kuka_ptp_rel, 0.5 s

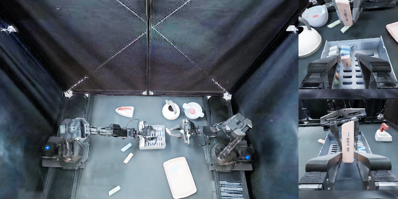R joints -49 8 70 -51 -75 12, 115 -144 114, -2 99 -15, 100 1 -4, 20. L joints 15 19 32 13 -23 -1, 111 -53 84, 12 -87 -47, -99 -7 -13, 29. Camera -211 -2 1252, 44 0 -90, 1 -100 1

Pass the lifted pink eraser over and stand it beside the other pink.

R: GRIP(0.0)
L: PTP_REL {A1 0.02, A2 -3.52, A3 0.51, A4 -0.26, A5 -0.45, A6 -0.04}
L: GRIP(29.4)
